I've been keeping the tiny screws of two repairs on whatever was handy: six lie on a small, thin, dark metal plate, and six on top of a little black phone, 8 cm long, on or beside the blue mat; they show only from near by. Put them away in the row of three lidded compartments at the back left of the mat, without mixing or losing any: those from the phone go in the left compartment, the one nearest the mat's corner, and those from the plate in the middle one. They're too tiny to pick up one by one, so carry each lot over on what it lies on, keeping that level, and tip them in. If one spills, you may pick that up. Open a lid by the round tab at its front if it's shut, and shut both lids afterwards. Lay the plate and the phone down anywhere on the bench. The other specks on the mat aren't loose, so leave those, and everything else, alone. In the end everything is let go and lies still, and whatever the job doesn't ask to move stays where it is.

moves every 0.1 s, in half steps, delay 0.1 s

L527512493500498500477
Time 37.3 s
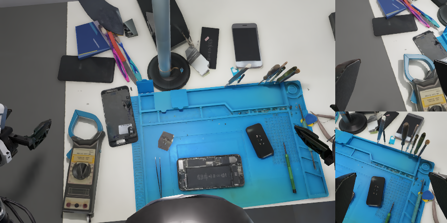C574 R569633285458559569588507547082e583628222 L433640285521562575597496476082e437632220

L552524485500496500477
L568532478502494502487
L564532478506496505475
L542518484502494504476
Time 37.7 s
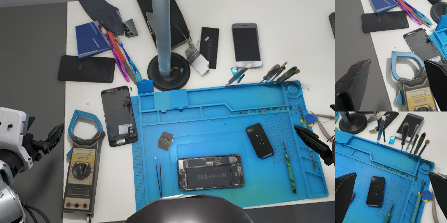C574 R569633285458559569588507547082e583628222 L442645283521562576597494477055e440637219

L544516486499492506487
L550520485497490506500e490492463
L576528481496492500479e500500462
L594522479498496498479e511508473
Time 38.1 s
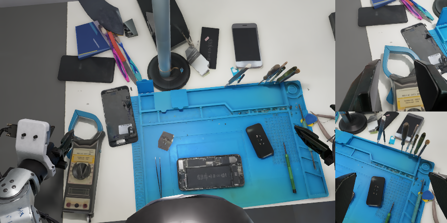C574 R569633285458559569588507547082e583628222 L448650281512562577599500484028e446642215

L601524476501498494488
L598526487504500496490
L584530502504498500491
L572532507502496502500
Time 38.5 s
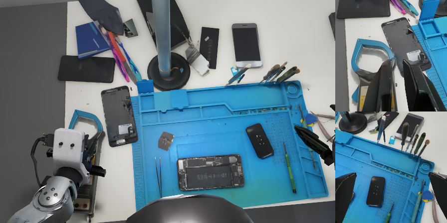C574 R569633285458559569588507547082e583628222 L462655278513562578599497486009e450645212

L565532518502494504495e532514499
L566532524502494502500e524510504
L568534529
L569534533502494500500
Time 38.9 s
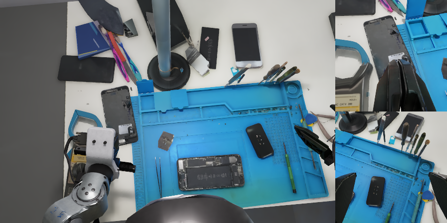C574 R569633285458559569588507547082e583628222 L475661282509562578600498490000e458648213

L570532541502494502500
L570532541502494502500
L567532539
L559530534502496502500
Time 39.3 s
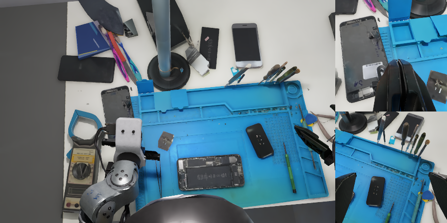C574 R569633285458559569588507547082e583628222 L484667288505562579600499494000e464650217

L551522531
L546516525504498500500
L532508517
L531506513
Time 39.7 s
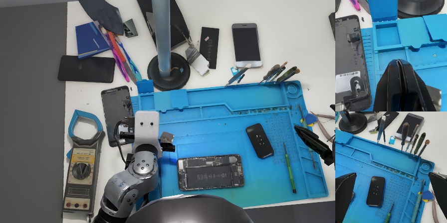C574 R569633285458559569588507547082e583628222 L491672293502562579600500497000e468651220

L527504511
L529504509504500500500
L525502508
L527500509
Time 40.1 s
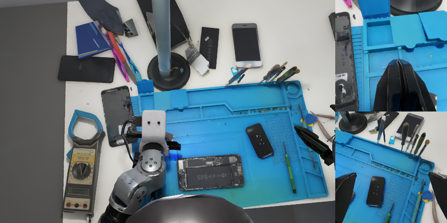C574 R569633285458559569588507547082e583628222 L494674294501562579600501498000e470651221

L523498508
L525498506
L522496506
L518492506
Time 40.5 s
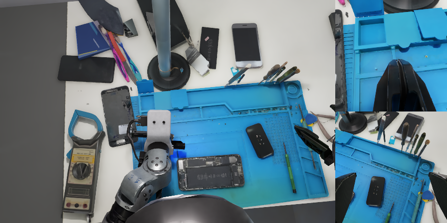C574 R569633285458559569588507547082e583628222 L497676294500562578600502498000e472651222

L516490506
L514488505504502498500
L514488503
L514488503504502498500
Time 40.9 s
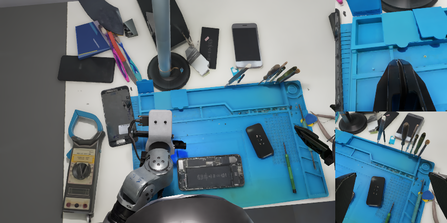C574 R569633285458559569588507547082e583628222 L497676295500562578600502498000e472651222

L514488503504502498500
L510490503
L506492503
L502494502
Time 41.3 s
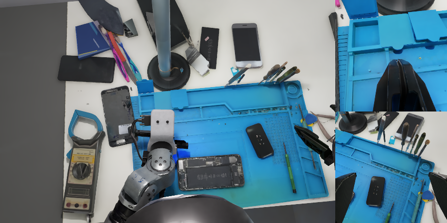C574 R569633285458559569588507547082e583628222 L498675295501561579600501498000e473651222

hold
hold
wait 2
L502508504502502498500
L503516510
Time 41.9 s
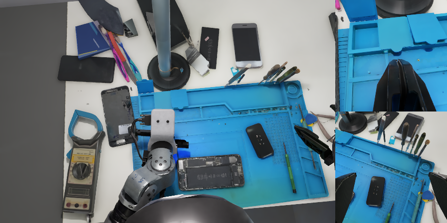C574 R569633285458559569588507547082e583628222 L498675295501560580600501498000e473651222

L502520516
L502520516
L500514516
L499508514
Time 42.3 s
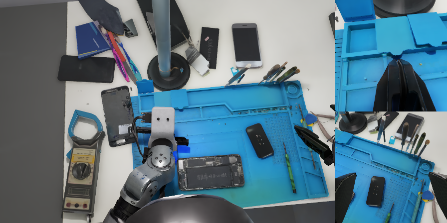C574 R569633285458559569588507547082e583628222 L499677298502560580600501497000e473650224

L499504510
L497502506
L498494504
L498488504
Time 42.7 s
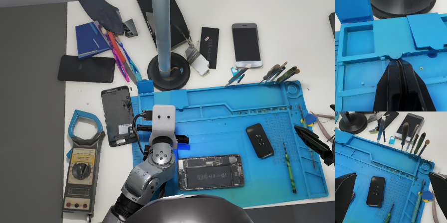C574 R569633285458559569588507547082e583628222 L499678299502560580600501497000e473650225

L497480506
L497474508
L497470514
L496468520
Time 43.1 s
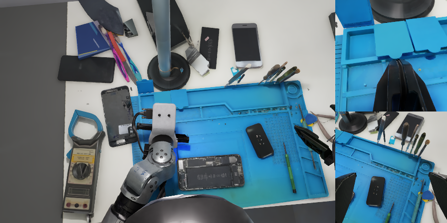C574 R569633285458559569588507547082e583628222 L499676299502560580600502496000e473650226

L495466528
L497474526
L497474534
L494480538
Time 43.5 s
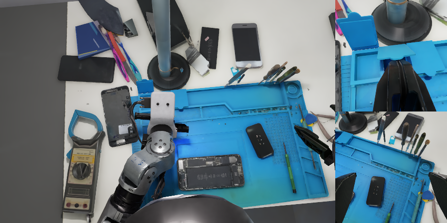C574 R569633285458559569588507547082e583628222 L498669305502558581600501497000e474648231

L495490532
L496500522
L499502514
L499500514
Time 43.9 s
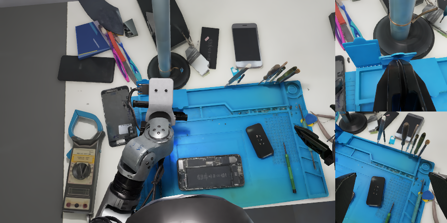C574 R569633285458559569588507547082e583628222 L497666310501559581600502498000e475646236

L498498516
L501498514
L501500510
L500500504
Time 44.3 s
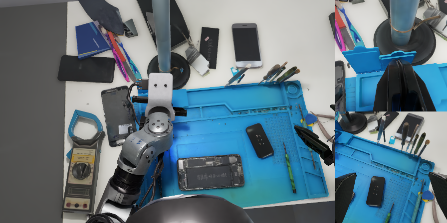C574 R569633285458559569588507547082e583628222 L497666312501559580600502497000e475645238

hold
hold
hold
R492528501496504498493 L497496474500502496514
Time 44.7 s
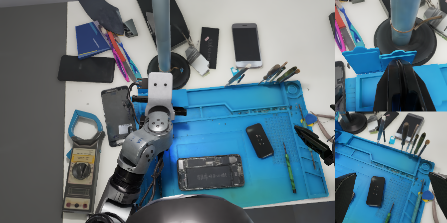C574 R569633285458559569588507547082e582629222 L497666312501560580600502497000e475646237

R484554500495506493493 L491494443500502496508
R480562500493506493500 L490492433500502498505
R484562502493508489493 L480488438502508500508
R482566504493508489493 L466488438500516502510
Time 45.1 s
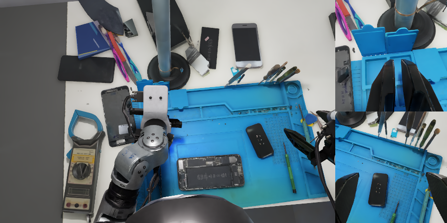C574 R566642285461562568589508545074e580632221 L495665304503560580600499497009e473648232

R482562502493508489500 L463492444498518502506
R482562502493506489492 L459490448496522500514
R484562502493506489493 L450494451496524498514
R482564502493506489500 L439496450496524500508
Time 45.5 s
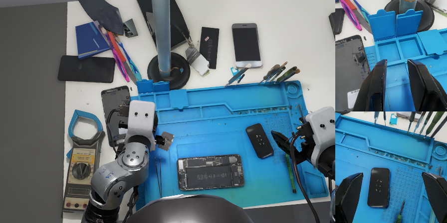C574 R563653285467567566592506540065e575636219 L488664295511560579599501486025e464649225

R482564502495508489493 L441494450496526498514
R480562502495506491494 L440492452496526498513
R480556502495506491500 L442490456496524498508
R488536503497502494500 L462488474498514498500
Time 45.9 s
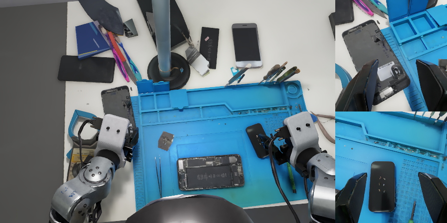C574 R560665285473571565594504535057e570640217 L477664286523563574595501470042e450644217

R488526503 L468490481500510498514
R488518503 L470494479498510498513
R486518503500500498500 L462496478498510500508
R488514503 L467492487502506500500
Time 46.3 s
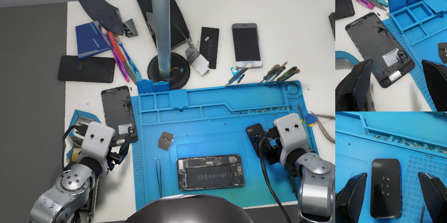C574 R558670286475573564594503534057e567642216 L472662281531564570592499461055e442639211

R490512501 L469496491502504502500
R490508503 L469498493
R490506501 L471500493500502504500
R490506501 L471500493e483474484
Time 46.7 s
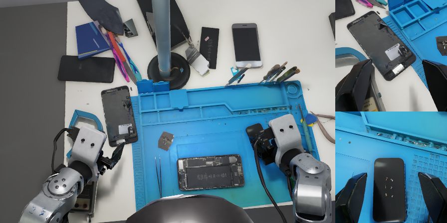C574 R556672286475573563594503534057e566642216 L470661279535563569590498456056e439635207

R492506501 L471500493500500504500
R492506501 L475500494500500502500
R494504501 L482498494
R494500501 L482500498
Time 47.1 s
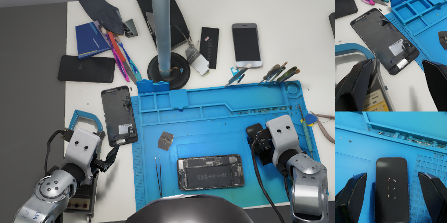C574 R556673286475573563594502534057e565643216 L467661277536563568589499455056e437632205

R496498502 L484500500
R496498502 L486502499
R496498502 L486504499
R496498502 L484504498
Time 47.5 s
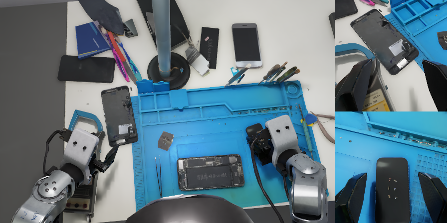C574 R555673286475573563594502534057e565643215 L467661277536563569589498454056e437631204

R496498502 L488502499
R498498502 L492500501
hold
hold
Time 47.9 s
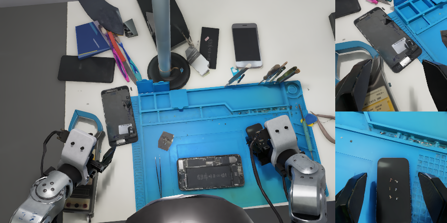C574 R555674286475573564594502534057e564643215 L465661277535564569590499455056e437631204

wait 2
R500506502
R500512502502502498500
R502514500
R502516498
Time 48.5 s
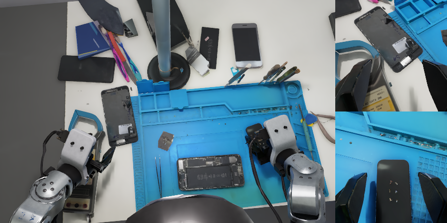C574 R555674286476572565594501534057e564643215 L465661277535564569590499456056e437631204

R502518498
R502516498
R500516498
R502518498
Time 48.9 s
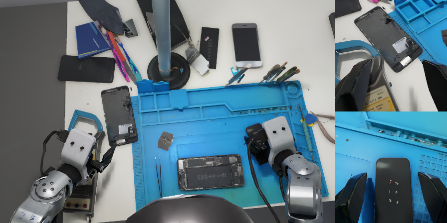C574 R555676287476572565594501534057e563643214 L465661277535564569590499456056e437631204

R500514498
R500510496
R500504496498500500467
R500504496498500500467
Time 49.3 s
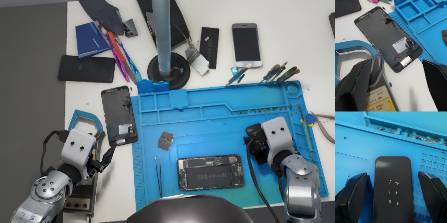C574 R555678287476572565594500534051e563644214 L465661277535564569590499456056e437631204

R502504498498500500480
R500504498498500500483
R500504498498500502483
R500504498498500500483
R500504498
R500504498
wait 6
R498484500
R494466501
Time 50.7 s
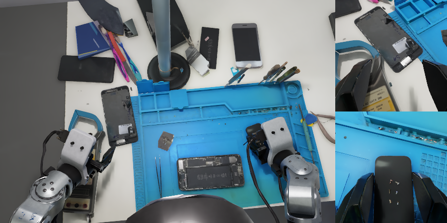C574 R555678286476572565594501534042e563643214 L465661277535564569590499456056e437631204

R488452503
R483444508
R467458509504492500490
R451470511504486500490
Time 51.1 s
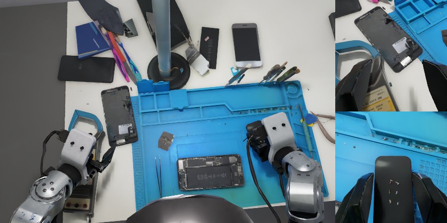C574 R553671287476573564594501534042e564643218 L465661277535564569590499456056e437631204

R432486514502482500490
R426492517502480498490
R422496517502478498490
R420498516502478498490
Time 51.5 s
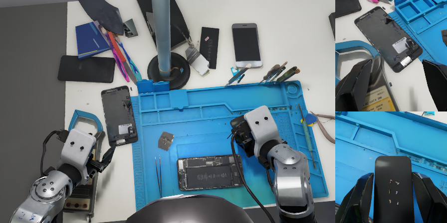C574 R542669289470573561590501544042e562644224 L465661277535564569590499456056e437631204

R420500516500478500490
R420500516500478500490
R422502517500478500490
R420500516502478500490
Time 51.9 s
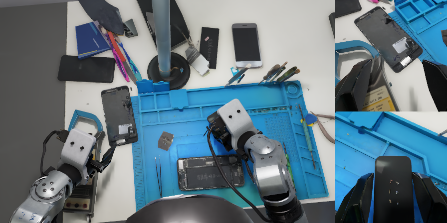C574 R528669292462573557584501555042e559644231 L465661277535564569590499456056e437631204

R420500516502478498490
R418496518502476498490
R418498518502476500490
R418498518502476500490
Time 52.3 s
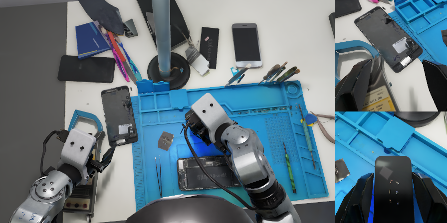C574 R515669295456574551576500565042e553643238 L465661277535564569590499456056e437631204

R422498517502478502490
R430496515502480502490
R443496511502484502490
R451498509502488502490
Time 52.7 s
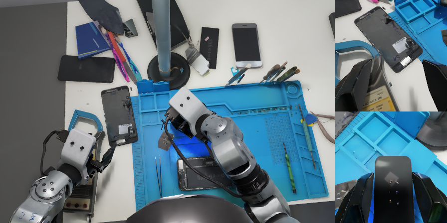C574 R504670297452575546568499573042e548642243 L465661277535564569590499456056e437631204

R457498510504492502490
R463498510504492504490
R469494509504494504490
R473494509504494504490
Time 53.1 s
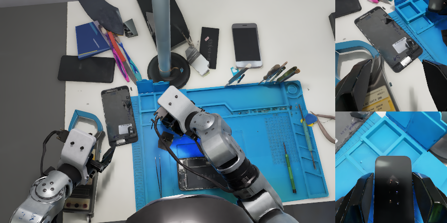C574 R499672298450575544566499575042e545641245 L465661277535564569590499456056e437631204

R473494507504496504490
R473494509504496504490
R473494509504496504490
R475492510506496505490
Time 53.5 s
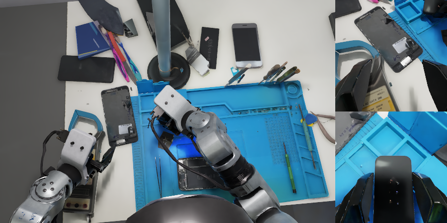C574 R497674299450575543565499576042e543640245 L465661277535564569590499456056e437631204

R479490508506498505490
R481486506506498505490
R485486505504498504490
R487484505504496504490
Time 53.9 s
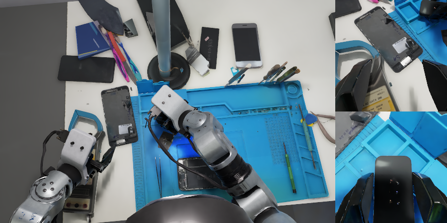C574 R496675300450575544565499576042e542640246 L465661277535564569590499456056e437631204

R485484505504496504490
R485484505504496504490
R488488503
R492492501
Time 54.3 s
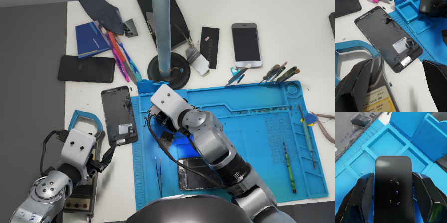C574 R495674300450574544565499576042e542640246 L465661277535564569590499456056e437631204

R496496500
R498496500
R498498500
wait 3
R494500499495500493490
R490498497489500489490
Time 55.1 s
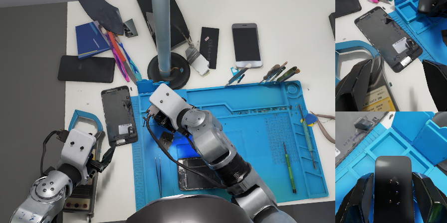C574 R494673300448574544564499577042e541639247 L465661277535564569590499456056e437631204

R491504493483502484490
R499512492478502480490
R503512494476502476490
R506512497478502476490
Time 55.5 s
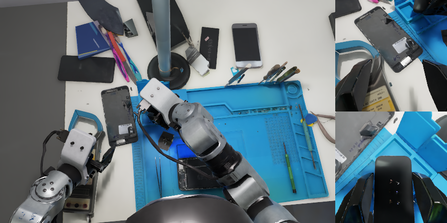C574 R492671301456582537564499577042e536635252 L465661277535564569590499456056e437631204

R507516493480502478490
R509514493484502482490
R509510495486502483490
R506508497486502483490
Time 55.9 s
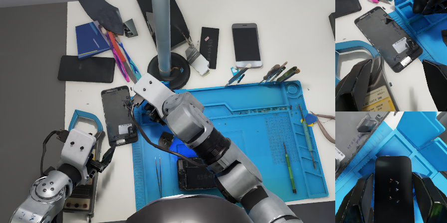C574 R492672301465589530564500577042e532628257 L465661277535564569590499456056e437631204

R504506496486502483490
R508508497486502483490
R510506497486502483490
R508506497489502489490
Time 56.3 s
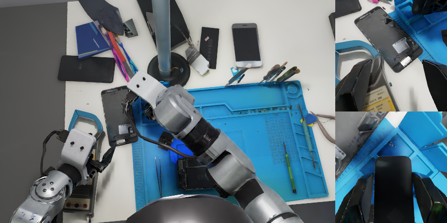C574 R491671300472593524564499577042e528624259 L465661277535564569590499456056e437631204

R508508499493502493490
R508506499
R506502501
R506500503
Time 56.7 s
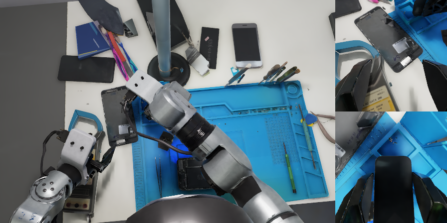C574 R492672300475595520564501577042e526621260 L465661277535564569590499456056e437631204

R506500503
R506500503
R504500502
hold
hold
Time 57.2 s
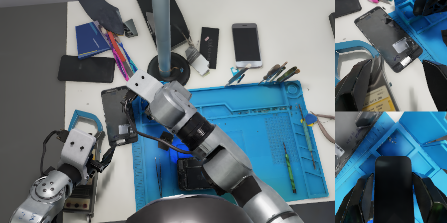C574 R492672300475595520564500577042e526621260 L465661277535564569590499456056e437631204

hold
hold
R502494484507492511490
R501490470514484521490
R512482461519478528490
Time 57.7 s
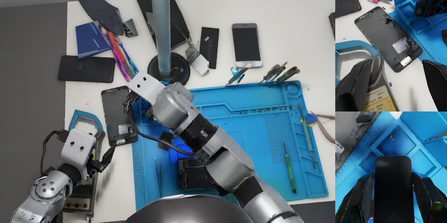C574 R493673298472594520563502578042e529623259 L465661277535564569590499456056e437631204

R516474463521476528490
R539482470518478524490
R551488471514480523490
R546492478512484519490
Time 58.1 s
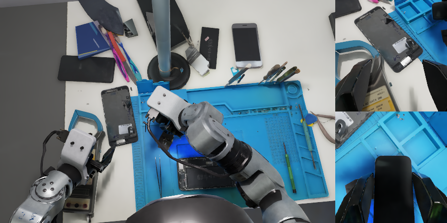C574 R503672292457587526553501585042e547635252 L465661277535564569590499456056e437631204

R544490478510484521490
R552490481512486521490
R556494485510490519490
R550490487512488519490
